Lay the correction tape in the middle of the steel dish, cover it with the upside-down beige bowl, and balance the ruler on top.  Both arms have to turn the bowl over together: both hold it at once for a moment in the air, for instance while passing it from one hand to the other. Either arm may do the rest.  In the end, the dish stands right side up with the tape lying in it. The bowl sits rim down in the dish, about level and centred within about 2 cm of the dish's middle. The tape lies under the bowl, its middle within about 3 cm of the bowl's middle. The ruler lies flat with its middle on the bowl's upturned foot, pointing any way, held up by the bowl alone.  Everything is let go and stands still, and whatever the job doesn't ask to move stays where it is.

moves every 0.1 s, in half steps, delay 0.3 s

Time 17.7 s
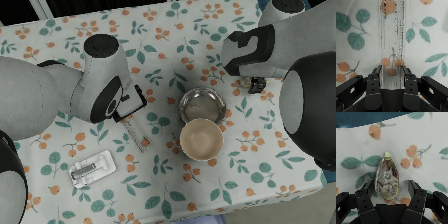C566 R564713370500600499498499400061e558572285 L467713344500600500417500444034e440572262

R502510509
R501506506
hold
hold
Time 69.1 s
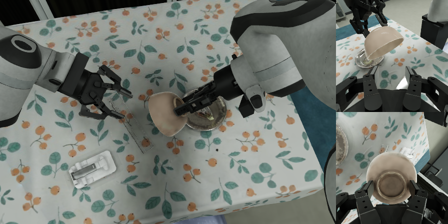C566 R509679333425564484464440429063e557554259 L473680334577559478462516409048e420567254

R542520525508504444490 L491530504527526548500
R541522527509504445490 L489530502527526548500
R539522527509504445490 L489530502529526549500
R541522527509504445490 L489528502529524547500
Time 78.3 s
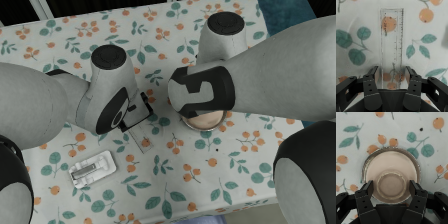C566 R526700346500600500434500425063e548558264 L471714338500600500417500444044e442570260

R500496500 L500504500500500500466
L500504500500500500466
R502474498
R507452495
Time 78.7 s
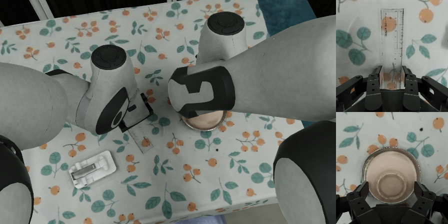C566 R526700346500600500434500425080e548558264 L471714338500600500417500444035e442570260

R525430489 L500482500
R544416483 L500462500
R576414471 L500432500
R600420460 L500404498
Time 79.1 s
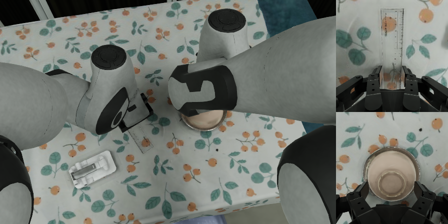C566 R527695346499600500434500425080e550556261 L471714338500600500417500444035e442570260

R608436453 L504398493
R606452451 L506400489
R598462451 L509410488
R570476459 L507438485495502497490
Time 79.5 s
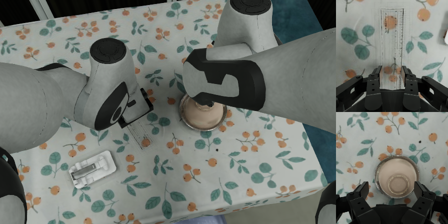C566 R538683344499600500434499425080e554552251 L471705340499600502417500444035e442566256

R569478461 L517452487495502497490
R573478462 L527460489495502495490
R586474461 L536462493493502494490
R572478466499496494500 L534468495493502494490
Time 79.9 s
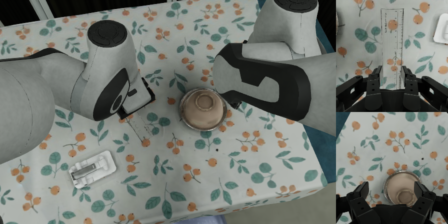C566 R550678340498600500433499425080e559549242 L472694340498600502417500444035e442561249

R577476465501496494500 L545472501495502497490
R579476463501496494500 L558478508495500497490
R588474461 L571482513495500497490
R572478466 L563486511495500497490
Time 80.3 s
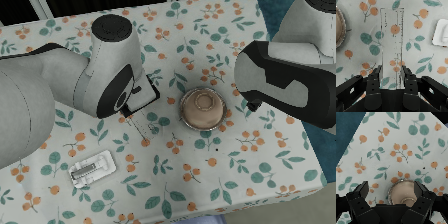C566 R561674336498600500433499425080e561548236 L476690339499600502417500445035e443560247

R574476466 L574494516495500497490
R577476465 L584502520495498497490
R575478465 L585508522495498497490
R575480465 L595510526495500497490
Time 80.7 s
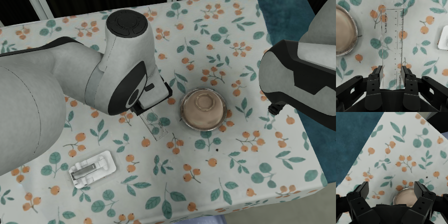C566 R572670333498600501434500425080e563548230 L484687339499600502417500445035e445560247

R570480466 L600510529494500499490
R559484470 L590510529494500499490
R539492478 L594510530
R524498483 L597510533
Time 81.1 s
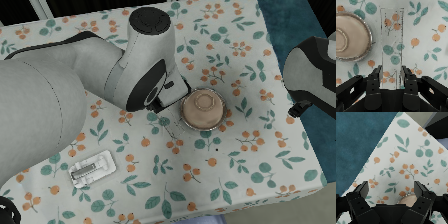C566 R582666329498600501434500425080e564548226 L496687340500600502417501445035e448563250

R513504486497498495500 L588510531
R509506488497498495500 L584510530
R509506488497498495500 L574510528
R510506490497498495500 L566510526
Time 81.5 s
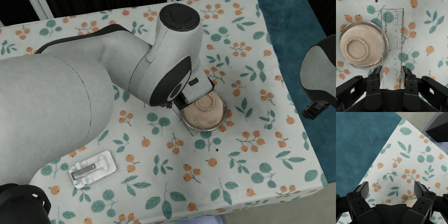C566 R586665328498600502434500425080e565548223 L508688342500600502417501445035e452566254

R508504491 L556510524
R505502495 L541508519
L535508518
L531506517
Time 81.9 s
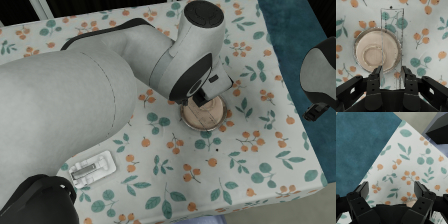C566 R587665327500600501435500424080e565548223 L517688344500600502417501445035e456570257

R496498501 L532504515
R496500501 L532504515
L532506513
L532506513
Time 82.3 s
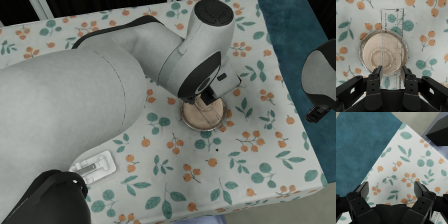C566 R587665327500600500435500424080e565548223 L521689345500600502417501444035e458572258

L528506512
L522506511
L516506512
L512506511
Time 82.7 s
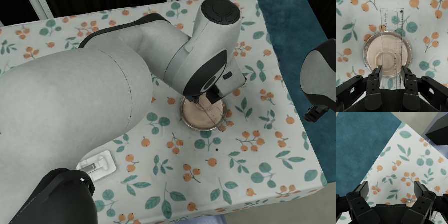C566 R587665327500600500434500425080e565548223 L524689346501600502417501444035e459573259

L511504508
L511504508
L509504506
L507502504
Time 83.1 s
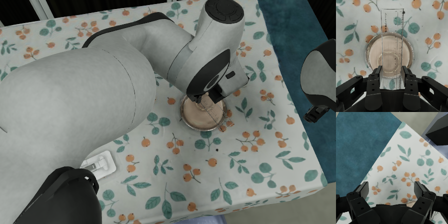C566 R587665327500600500434500425080e565548223 L525689346500600501417501444035e460574260

hold
hold
hold
L496498497
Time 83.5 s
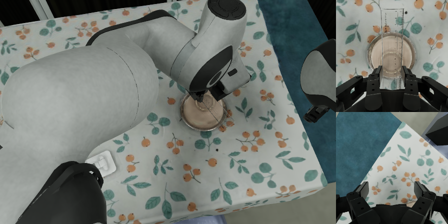C566 R587665327500600500434500425080e565548223 L526690347500600500417500444035e460576261

L496498497
L496498497
L496498497
L496498497
L496498497
L496498497
L496498497
L496498497
L496498497
L496498497
L496498497
L496498497
L496498497
L496498497
L498508498
L498518500
L500520502
L501524504
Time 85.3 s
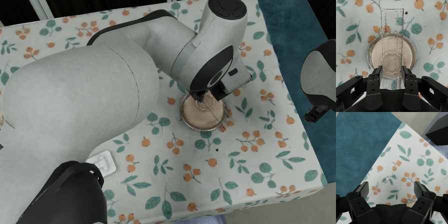C566 R587665327500600500434500425080e565548223 L526690347500600500417500444035e460576261

L504526509
L506528511
L507532514
L507534516
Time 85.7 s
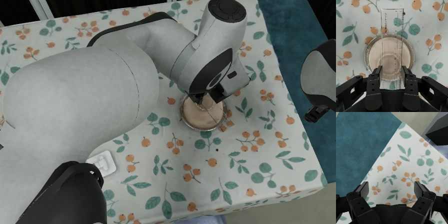C566 R587665327500600500434500425080e565548223 L525691346499600499417499445035e460576261

L509534516
L511532517
L511528517
L512522519505498497490
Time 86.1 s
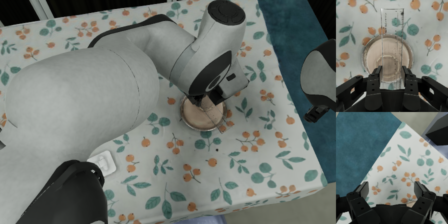C566 R587665327500600500434500425080e565548223 L525693345499600498416498445035e460576262

L510520519505498497490
L512518519505498497490
L512518519505498497490
L511516515
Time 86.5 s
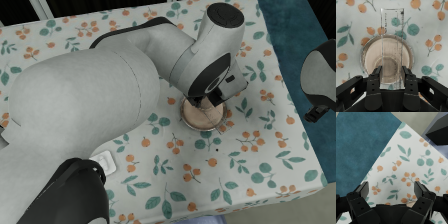C566 R587665327500600500434500425080e565548223 L524694345498600498416498445035e460577262

L510512512
L509506508
L509500508
L507496506
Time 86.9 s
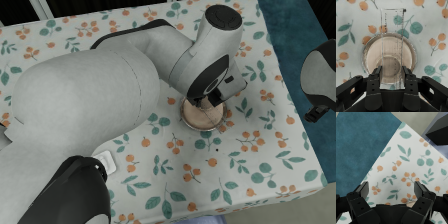C566 R587665327500600500434500425080e565548223 L525697346500600499416500445035e461578263

L504496503
hold
L496500497
L495500497
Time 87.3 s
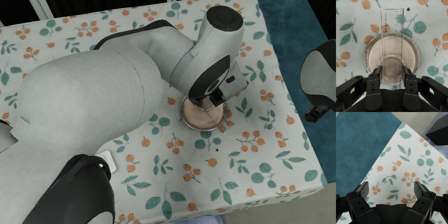C566 R587665327500600500434500425080e565548223 L526697348500600500417500445035e461579263

L496500497
L496500497
L497500495
L499500496
L499498496
L499498496
L499498496
L498498498
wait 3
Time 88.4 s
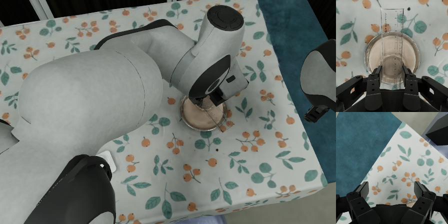C566 R587665327500600500434500425080e565548223 L526697347500600500417500444035e461579263

L500498500500500498518
L500496500500500498518
L500496500500500498518
L500496500500500498510
L500496500
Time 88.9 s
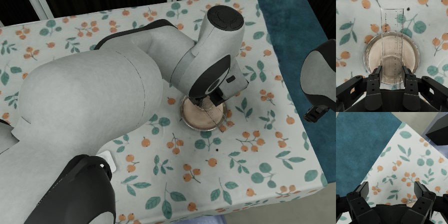C566 R587665327500600500434500425080e565548223 L526697347500600500417500444042e461579263

L500496500
L498472498
L498450498
L488424489
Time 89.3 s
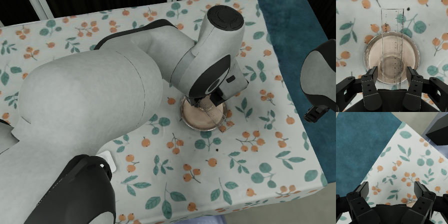C566 R587665327500600500434500425080e565548223 L526697347500600500417500444052e461579263

L476406479
L455398462
L436398446
L417410429
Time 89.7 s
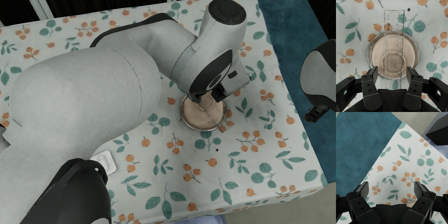C566 R587665327500600500434500425080e565548223 L526689349500600502417501444052e460575260

L407422419
L408440420
L416452423
L443472439
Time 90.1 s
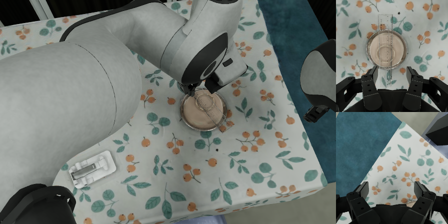C566 R587665327500600500434500425080e565548223 L518674344500600502417501444052e455566252

L467486454
L485498466
L495504476
L496506481
